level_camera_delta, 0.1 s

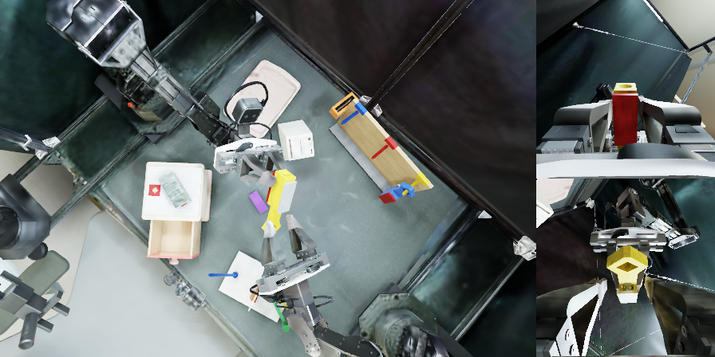R 25 575 -3, -32 6 94, -77 -60 -22, 41. L 23 542 75, 62 -59 -52, -77 -59 -25, 24. Camera 885, 0 99 14, 100 0 0

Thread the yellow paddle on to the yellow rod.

R497499506500500500499 L500500500500500500476
